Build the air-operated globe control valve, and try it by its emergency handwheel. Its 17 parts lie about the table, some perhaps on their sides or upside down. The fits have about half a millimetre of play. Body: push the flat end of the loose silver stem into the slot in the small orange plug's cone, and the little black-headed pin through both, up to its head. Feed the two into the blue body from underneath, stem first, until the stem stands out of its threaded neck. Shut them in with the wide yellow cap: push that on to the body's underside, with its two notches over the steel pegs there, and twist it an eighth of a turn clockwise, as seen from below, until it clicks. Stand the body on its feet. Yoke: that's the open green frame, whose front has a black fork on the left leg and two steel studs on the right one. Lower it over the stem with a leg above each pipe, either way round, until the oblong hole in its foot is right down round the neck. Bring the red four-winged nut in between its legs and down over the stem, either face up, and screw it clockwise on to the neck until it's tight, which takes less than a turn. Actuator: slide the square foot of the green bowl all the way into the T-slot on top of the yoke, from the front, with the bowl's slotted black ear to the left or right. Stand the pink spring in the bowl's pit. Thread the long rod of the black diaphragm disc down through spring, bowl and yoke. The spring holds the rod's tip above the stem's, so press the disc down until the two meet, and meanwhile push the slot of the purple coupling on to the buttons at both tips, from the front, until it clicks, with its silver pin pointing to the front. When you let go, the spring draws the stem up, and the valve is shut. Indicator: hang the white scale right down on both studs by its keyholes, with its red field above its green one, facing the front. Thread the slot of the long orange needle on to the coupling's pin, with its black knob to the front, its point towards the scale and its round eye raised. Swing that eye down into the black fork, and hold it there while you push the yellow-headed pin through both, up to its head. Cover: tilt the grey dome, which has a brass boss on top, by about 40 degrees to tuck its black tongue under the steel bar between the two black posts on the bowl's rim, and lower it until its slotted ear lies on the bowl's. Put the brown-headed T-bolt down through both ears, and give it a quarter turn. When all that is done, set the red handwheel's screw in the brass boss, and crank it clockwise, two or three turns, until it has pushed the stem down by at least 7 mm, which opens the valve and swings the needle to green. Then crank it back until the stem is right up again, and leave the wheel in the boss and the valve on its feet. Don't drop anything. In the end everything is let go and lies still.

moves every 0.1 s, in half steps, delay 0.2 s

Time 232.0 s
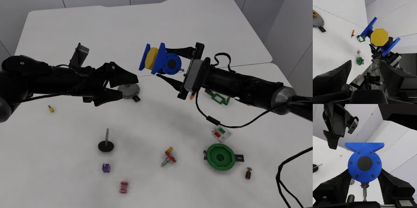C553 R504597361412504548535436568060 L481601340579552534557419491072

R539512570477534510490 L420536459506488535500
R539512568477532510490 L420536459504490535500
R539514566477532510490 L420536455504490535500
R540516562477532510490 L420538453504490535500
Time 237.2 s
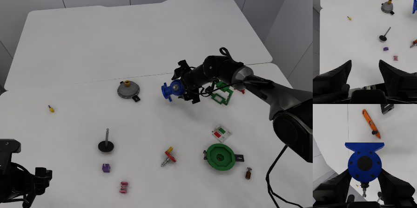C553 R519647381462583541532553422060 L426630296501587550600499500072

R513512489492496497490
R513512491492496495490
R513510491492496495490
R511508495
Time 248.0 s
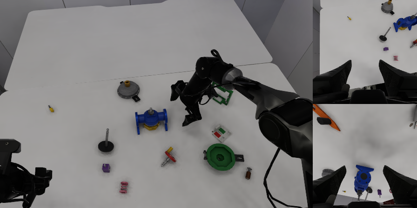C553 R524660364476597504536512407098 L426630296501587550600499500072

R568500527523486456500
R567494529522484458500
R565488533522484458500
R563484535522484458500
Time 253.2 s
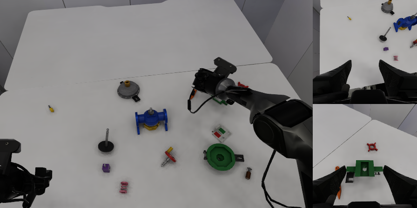C553 R563656388549571550572500430098 L426630296501587550600499500072

R500498500500500500460
R500498500500500500460
R500500500500500500460
hold
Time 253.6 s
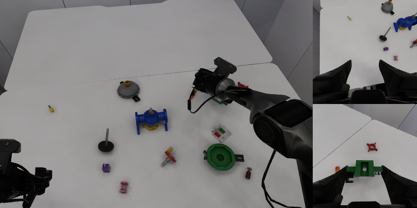C553 R563656388549571550572500430084 L426630296501587550600499500072

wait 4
R481464490500496500490
R462430482502492500490
R440422480502484502490
R422428480502478504490
R417444481502474504490
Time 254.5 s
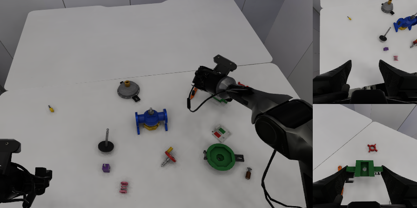C553 R561651387548571552573500432084 L426630296501587550600499500072

R418452479502474504490
R416454479502472504490
R416456479502470504490
R412458477502468504490
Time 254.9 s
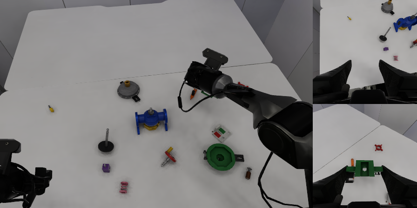C553 R548641384539571559583502444084 L426630296501587550600499500072

R410460475502468504490
R412462473502468504490
R411464469502468504490
R411462467504466504490
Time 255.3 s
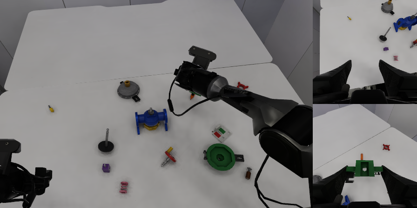C553 R537636381529571564590503456084 L426630296501587550600499500072

R413464465504468502490
R414468461502466502490
R414470457502466502490
R418472455502468502490
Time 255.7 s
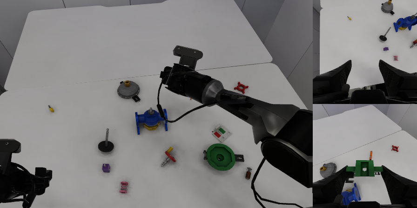C553 R522631376516570570597504475084 L426630296501587550600499500072

R419476451500466500490
R423480450500466500490
R429484452500468500490
R447488464500478500490
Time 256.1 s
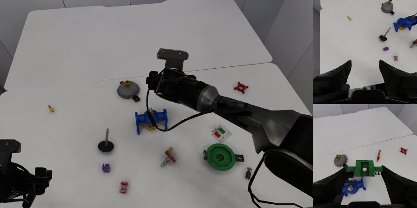C553 R511627371505569572599503490084 L426630296501587550600499500072

R457496469498482500490
R463502470498484498490
R463504472498484498490
R465506472498484500490
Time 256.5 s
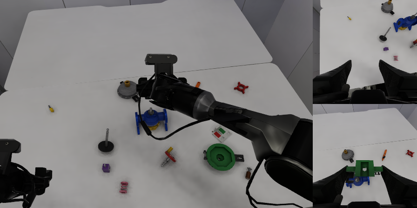C553 R504627366497570572600502502084 L426630296501587550600499500072

R470506477498486500490
R474508477498488500490
R474504479498490500490
R474504479498490500490
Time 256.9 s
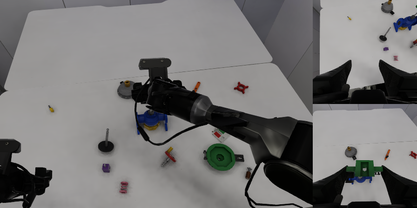C553 R500628363494570571600500508084 L426630296501587550600499500072

R474506479498490500490
R478504484498492500490
R483504486498494500490
R487504489
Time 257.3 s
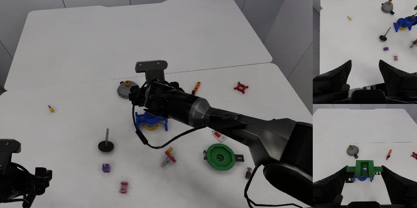C553 R498628361493570571599499512084 L426630296501587550600499500072

R489504491
R489502491
R489504491
R491502493
R492502495
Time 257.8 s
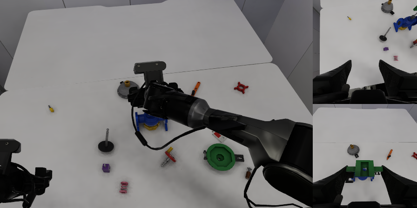C553 R497628361492571570599499512084 L426630296501587550600499500072

R496500498
hold
hold
hold
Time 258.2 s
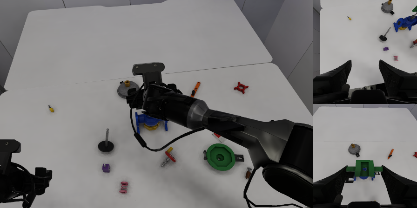C553 R496629360491571570599499514084 L426630296501587550600499500072

R498506498
R494514497498498502490
R496520498
R498524498
R502522498
R504520500
R504518502
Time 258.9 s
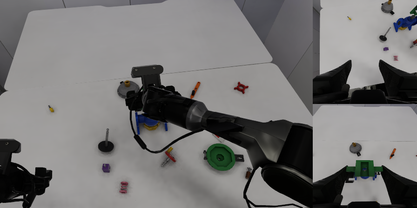C553 R495632359489572569599500515084 L426630296501587550600499500072

R504516502
R504512502
R504506504
R504502504
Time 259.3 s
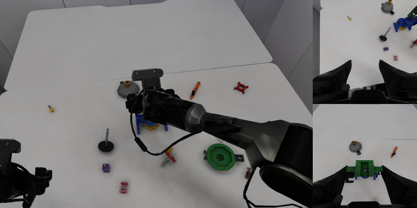C553 R495634359489572568599501515084 L426630296501587550600499500072

R504500502
R504500502
R504500502
R504500502
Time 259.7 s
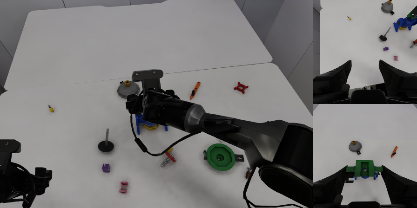C553 R495635359489572568599500515084 L426630296501587550600499500072

hold
hold
hold
R502502502
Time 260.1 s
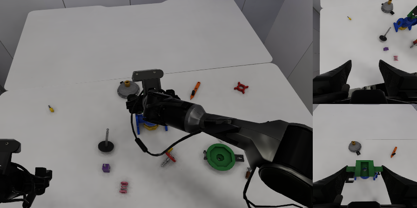C553 R496635359490572569599500515084 L426630296501587550600499500072

R504502504498502498490
R504504504
R502506502
R502504502
R502504502
R502504502
R502504502
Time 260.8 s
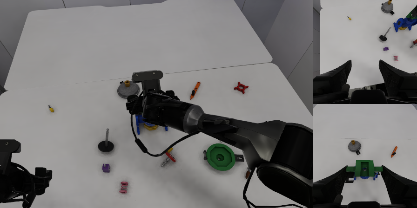C553 R495636359490572569599499515084 L426630296501587550600499500072

hold
hold
hold
hold
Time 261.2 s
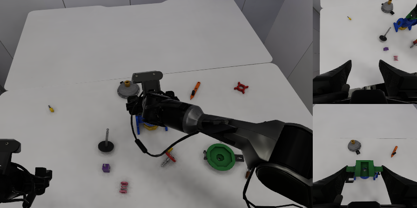C553 R496637359491572569599499514084 L426630296501587550600499500072

R502504500
R500510500
R500514500
R500518500
R500514500
R500512500
R500510498
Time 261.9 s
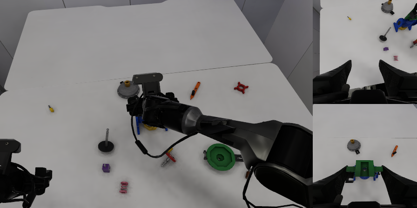C553 R496638359491572569599499514084 L426630296501587550600499500072

R500508498
R500510498
R500510500
R500510500
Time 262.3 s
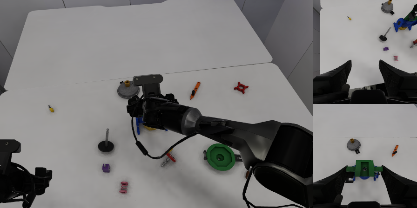C553 R496640359491572569599499514084 L426630296501587550600499500072

R500506500
R500506498
R500506498
R500506500
R500506500
R500506498
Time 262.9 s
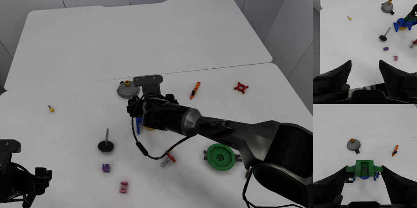C553 R496640359491572569599499514084 L426630296501587550600499500072

R500506498
R500506498
R500506498
R500500500
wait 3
R500500500500500500516
R500500500500500500516
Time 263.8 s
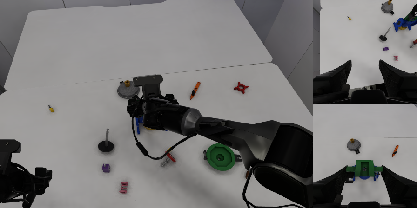C553 R496640359491572569599499514084 L426630296501587550600499500072

R500500500500500500513
hold
R503462508
R505432515
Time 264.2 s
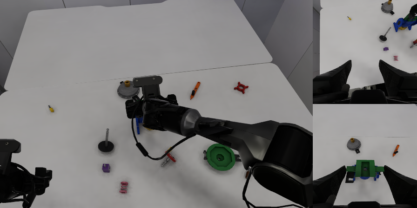C553 R495641359491572569599499514098 L426630296501587550600499500072

R505436515
R507454509
R508474505
R508484503
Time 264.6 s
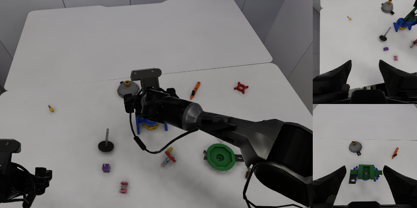C553 R495635361489572568599499516098 L426630296501587550600499500072

R506484503
R506484503
R506484503
R504488502
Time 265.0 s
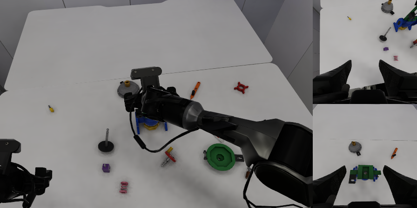C553 R495634361490572568599499516098 L426630296501587550600499500072

R502492502
hold
hold
hold
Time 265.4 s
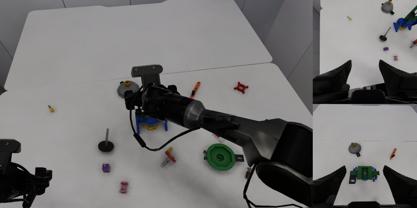C553 R495633361490572569599499515098 L426630296501587550600499500072

R501496494
R499490488
R499492488
R499500490
R499506490
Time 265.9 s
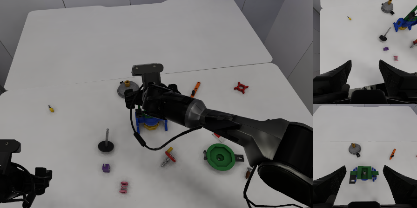C553 R496630361490571570599500514098 L426630296501587550600499500072

R497508492
R497508492
R497506492
R499506494
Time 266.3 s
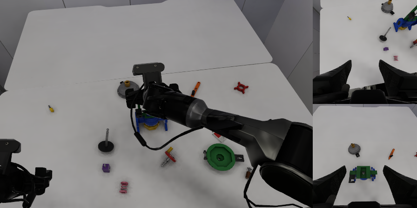C553 R496630361491571569599499514098 L426630296501587550600499500072

R498504498
hold
hold
hold
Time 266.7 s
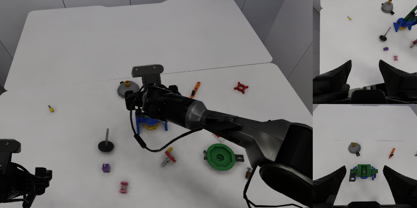C553 R496631360491572569599499514098 L426630296501587550600499500072

R518490524504498504460
R535480546505494509460
R548472563507490511460
R537478552505492509471
R537488550505490507484
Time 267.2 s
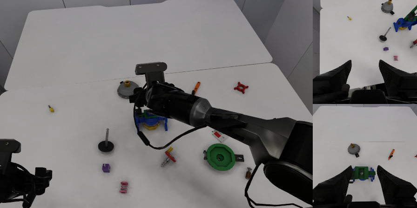C553 R499630363489571570599501515058 L426630296501587550600499500072

R543496553505490507495
R552498560507488509500
R539496546505492507500
R542506543506492505500
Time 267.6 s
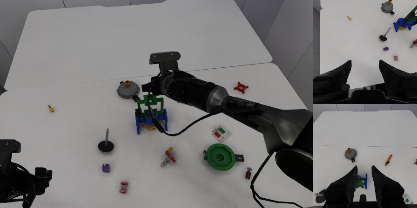C553 R508629373483569571598504520036 L426630296501587550600499500072

R546514543506492505500
R555522548506490505500
R544516539504494504500
R544518537506496505500
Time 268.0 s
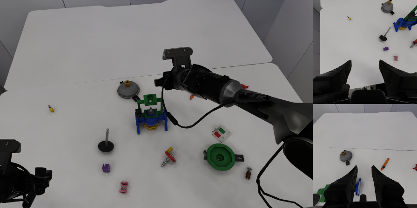C553 R515631379480568571597505523036 L426630296501587550600499500072

R550524537506496505500
R558534540506494503500
R547526533506496503500
R547530529
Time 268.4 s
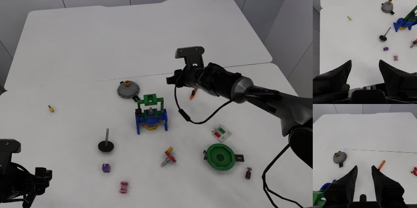C553 R525635385478566572597505525036 L426630296501587550600499500072

R555534530506498501500
R565538533508498501500
R552530526
R552530524506500501500
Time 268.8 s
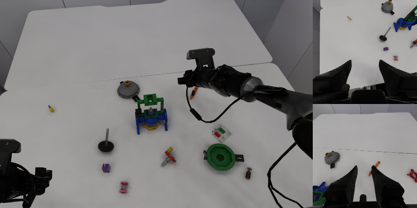C553 R532639389477565573597506525036 L426630296501587550600499500072

R558532522508500501500
R568538523508500503500
R552530518506500503500
R555530514506500501500
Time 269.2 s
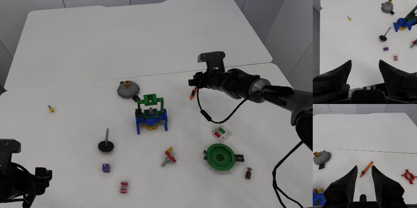C553 R542644392478563575597505524036 L426630296501587550600499500072

R561532512508500501500
R571536513510502501500
R557528512508504503500
R559526508508504503500
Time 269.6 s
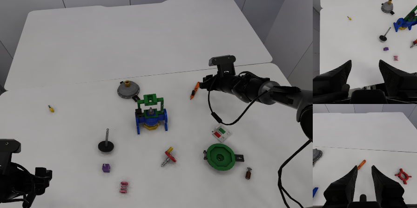C553 R552649394478562576597504525036 L426630296501587550600499500072

R566526507510504501500
R580532506510504501500
R560524506508502501500
R560520502510504501500
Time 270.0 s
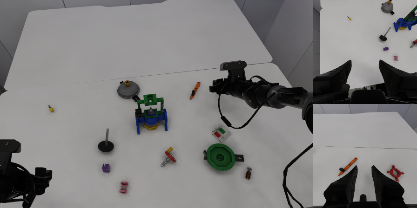C553 R564654394480559578597504522036 L426630296501587550600499500072

R566520499512504499500
R575524498512506499500
R564520501508508501500
R554514500508508501500
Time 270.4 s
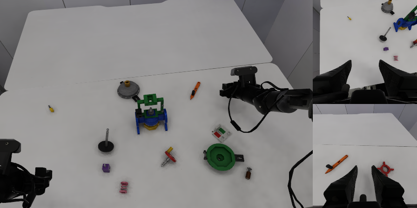C553 R574658394482556581598503520036 L426630296501587550600499500072

R546510499510506499500
R545508497510506499500
R542508498508506499500
R536506500506506499500
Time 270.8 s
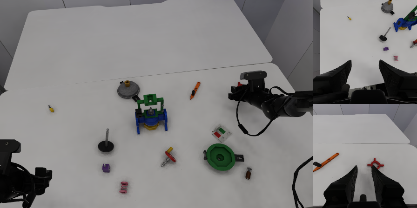C553 R581660393485554583599502517036 L426630296501587550600499500072

R530506499506504501500
R526506499506504501500
R526506499506504501500
R524506499506504499500
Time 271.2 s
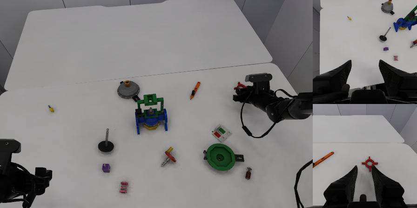C553 R585661393487553584599501515036 L426630296501587550600499500072

R526504499506504499500
R520504500506504501500
R516502502
R512502503
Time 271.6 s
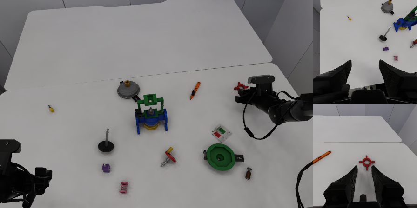C553 R588662392488552585599500514036 L426630296501587550600499500072

R510500503
R510500503
R510500501
R508500501
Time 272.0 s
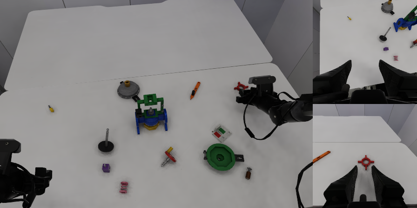C553 R588662392488551585599500514036 L426630296501587550600499500072

R504500500
hold
hold
hold
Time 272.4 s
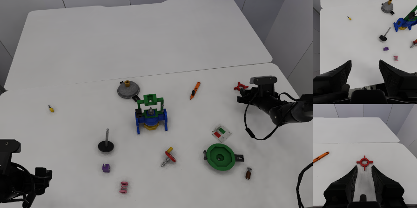C553 R589662392489550586599500513036 L426630296501587550600499500072

R499510506500500500485
R499518512500500500485
R498520516502500498493
R496512518
